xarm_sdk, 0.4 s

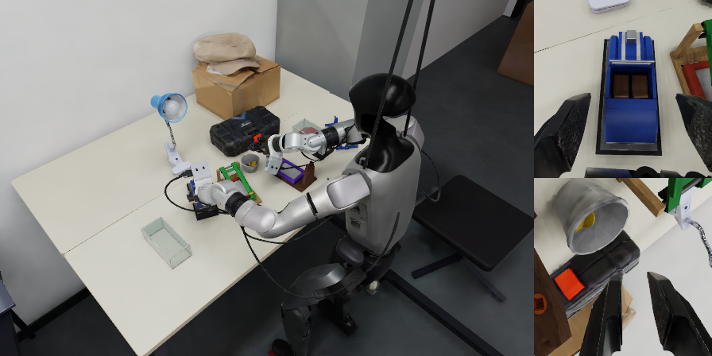R 424 42 99, 82 21 -53, 19 78 60, 21. L 409 269 72, 68 -32 -66, -42 -91 1, 73. Camera -321 718 961, 50 -50 -71, -70 -71 0
right.set_servo_cartesian([424.1, 42.2, 98.9, 131.4, 37.0, 132.1])
right.set_gripper_position(219)
left.set_servo_cartesian([409.0, 268.8, 71.8, 179.2, -48.6, -24.5])
left.set_gripper_position(755)

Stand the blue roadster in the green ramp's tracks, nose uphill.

right.set_servo_cartesian([424.0, 42.2, 98.8, 131.4, 37.0, 132.1])
right.set_gripper_position(217)
left.set_servo_cartesian([421.3, 265.4, 57.5, 179.8, -48.0, -25.3])
left.set_gripper_position(744)
